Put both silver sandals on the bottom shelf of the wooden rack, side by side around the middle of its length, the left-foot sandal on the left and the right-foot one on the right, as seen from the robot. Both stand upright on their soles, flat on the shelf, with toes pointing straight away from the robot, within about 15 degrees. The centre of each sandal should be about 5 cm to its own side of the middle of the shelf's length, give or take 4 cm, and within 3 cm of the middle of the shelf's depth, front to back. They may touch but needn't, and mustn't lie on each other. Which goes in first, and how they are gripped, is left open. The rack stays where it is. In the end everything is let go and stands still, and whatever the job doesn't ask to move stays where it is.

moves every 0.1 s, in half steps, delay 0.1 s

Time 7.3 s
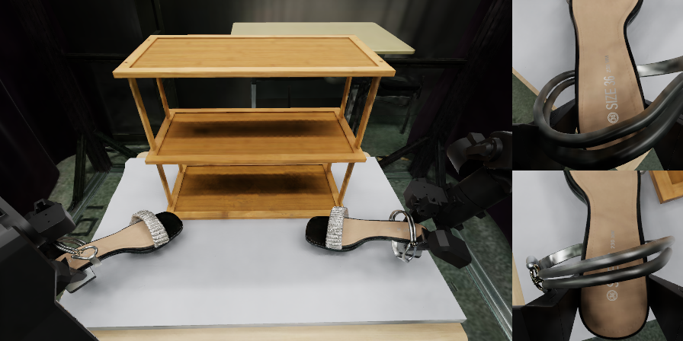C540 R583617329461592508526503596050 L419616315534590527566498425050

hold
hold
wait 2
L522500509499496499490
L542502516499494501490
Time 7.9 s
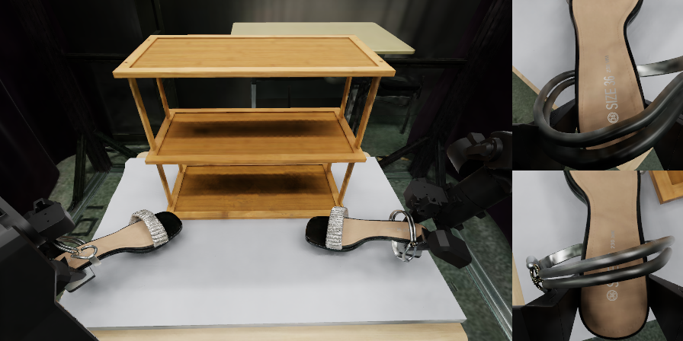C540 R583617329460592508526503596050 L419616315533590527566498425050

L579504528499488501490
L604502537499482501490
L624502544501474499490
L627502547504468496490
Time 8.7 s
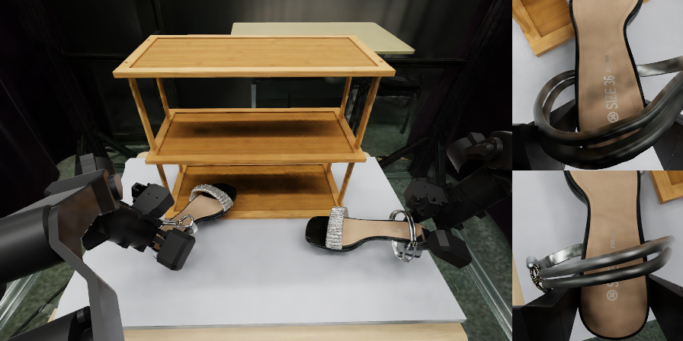C540 R583617329460591508526503596050 L462617330523588542589498454050

L622502550518436495490
L619502550521432495490
L581510562520452499490
L543520571516472501490
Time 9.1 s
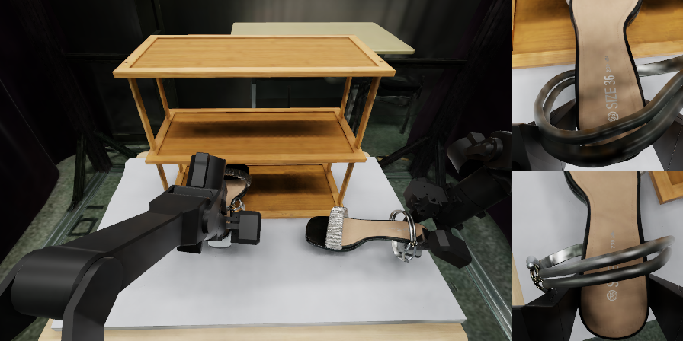C540 R583617329460591508526503596050 L485619340502582558600501495050

L516524563507492501490
L507520549
L496518540497498500490
L500514535494500500490
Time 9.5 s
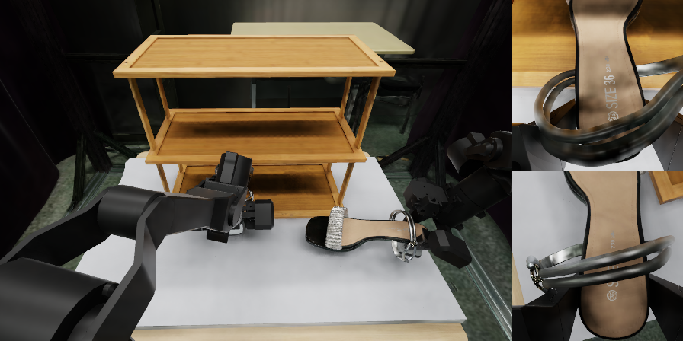C540 R583617329460591508526503596050 L489624352497579561600502502050

L500506530490500499490
L500504524486500498490
L498502523482500500490
L498504520482500500490
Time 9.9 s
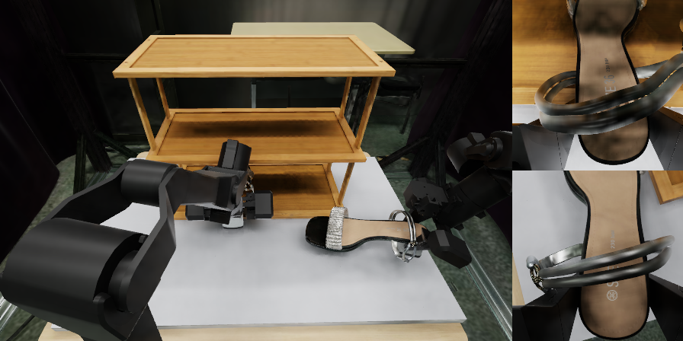C540 R583617329460591508526503596050 L489625358498584555600501502050

L501504520486500501490
L500504521489500501490
L499504513494500500517
L500504503497500500517
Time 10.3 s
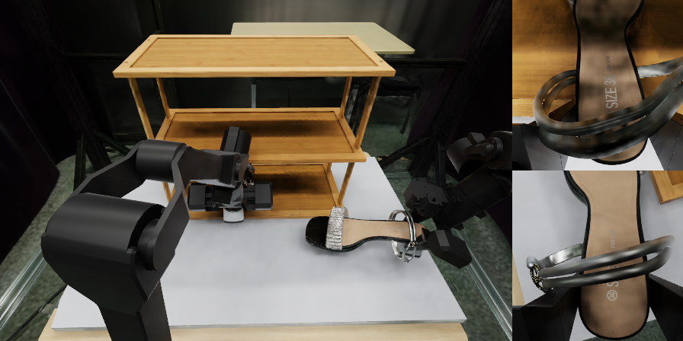C540 R583617329460591508526503596050 L489625362498588547600502502050

L497504500499500501515
hold
hold
hold
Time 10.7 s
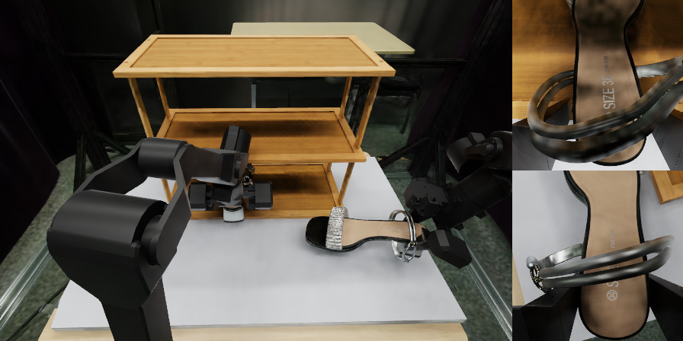C540 R583617329460591508526503596050 L489625362498589546600502501065

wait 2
R478500504501512501490
R458500508500524503490
R422500515503544508490 L499502486
R396500520505560512490 L501504472
R378500525508570512490 L500502452
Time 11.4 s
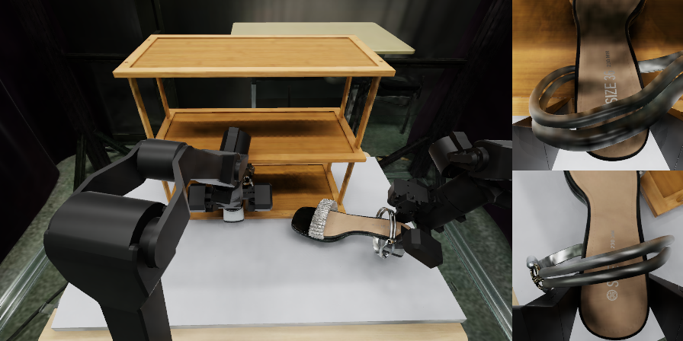C540 R571617331461590518546502589050 L489626360498589546600502501065

R375500525509574511490 L502498438
R374500526512576511490 L489492423504500498500
R374498526512576511490 L479484416507502495500
R375498528515574508490 L448468421515504495500
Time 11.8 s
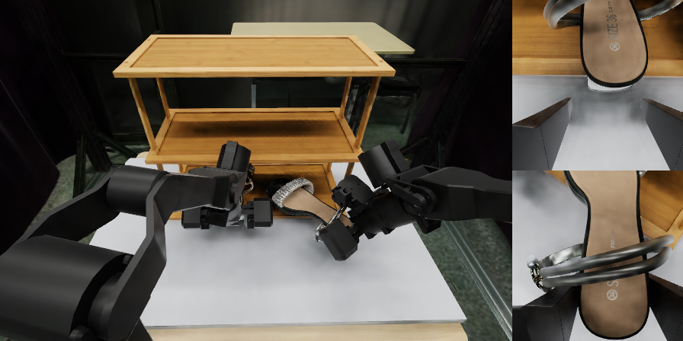C540 R545618335472586542584500555050 L487624347498588547600501502065

R377496529516574506490 L427454429522506496500
R408508546514554505490 L420450436527504500500
R438516563513534504490 L424454437526500504500
R474522562508518500490 L445466453520498505500
